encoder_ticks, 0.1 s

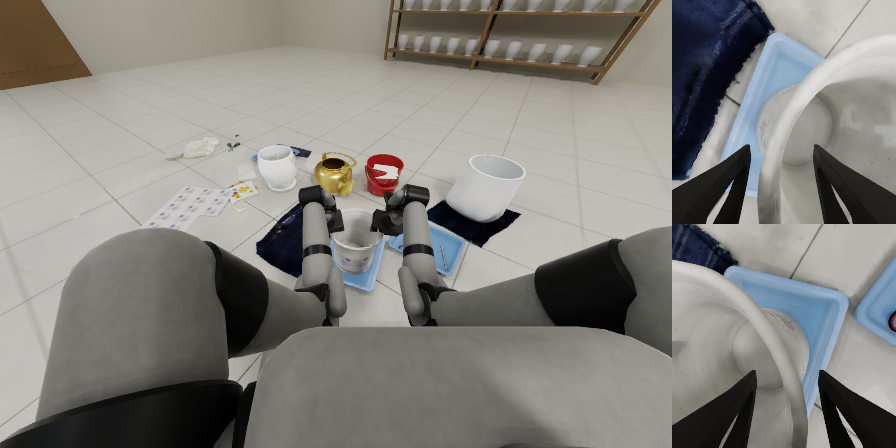R joints -4 -20 6 -94 -9 82 -7, 586 -90 166, 37 24 -90, -5 -96 -28, 48. L joints -3 -23 5 -94 -11 81 -7, 586 70 167, 37 -26 -89, 4 -96 29, 49. Torso joints 10. Base. Camera 63 61 742, 69 0 -72, 0 -100 0
1998,1824,2120,977,1948,2978,1971,48,2012,1792,2110,979,1923,2968,1970,49,10,0,0,2048

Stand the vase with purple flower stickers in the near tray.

2000,1825,2120,975,1948,2978,1971,50,2013,1794,2110,979,1922,2968,1970,50,10,0,0,2048
